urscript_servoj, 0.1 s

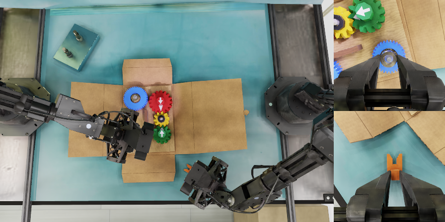R joints 47 21 22 -38 48 105, -225 -127 19, 26 39 -88, 85 -53 2, 11. L joints -17 7 27 2 34 -3, -115 65 76, -9 -35 -93, -97 25 -1, 24. Camera -160 -29 823, 18 0 -98, 0 -100 0
servoj([0.8168, 0.3691, 0.3902, -0.6686, 0.8391, 1.8306]) # right
rq_move(212) # right
servoj([-0.2885, 0.1159, 0.4760, 0.0335, 0.5907, -0.0519]) # left
rq_move(158) # left

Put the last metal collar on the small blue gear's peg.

rq_move(255) # right
servoj([-0.2928, 0.1320, 0.4864, 0.0438, 0.5927, -0.0726]) # left
rq_move(255) # left
